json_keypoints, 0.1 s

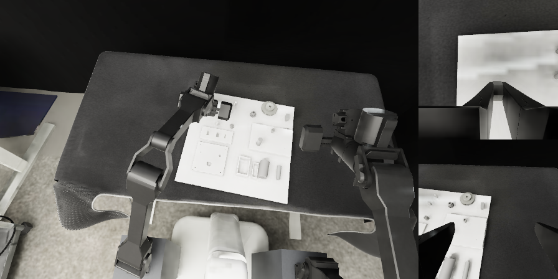R 355 -245 266, 75 1 -66, 2 -100 1, 86. L 537 92 51, 56 -10 -82, -18 -98 -1, 7. Camera 19 55 854, 43 2 -90, 8 -100 2
{"right": {"points": [264.0, -245.8, 344.4, 353.7, -191.9, 265.3, 355.5, -297.6, 266.0]}, "left": {"points": [469.7, 103.2, 149.7, 534.1, 78.3, 50.7, 539.0, 105.0, 50.8]}}

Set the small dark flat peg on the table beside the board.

{"right": {"points": [264.1, -245.8, 344.5, 353.7, -191.7, 265.5, 355.5, -297.7, 266.2]}, "left": {"points": [447.9, 148.6, 141.5, 513.7, 129.2, 42.5, 516.7, 149.3, 42.6]}}
